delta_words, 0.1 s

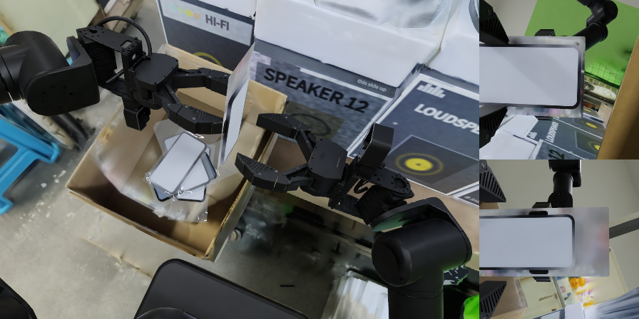R 6 528 234, -92 0 40, 38 34 86, 98. L -7 484 259, 92 0 -40, 37 34 86, 76. Camera 913, 0 94 34, 100 0 0

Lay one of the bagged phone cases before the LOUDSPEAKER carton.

R right 1 down 2 tipaway 0 close 1 L right 0 tipaway 0 close 14
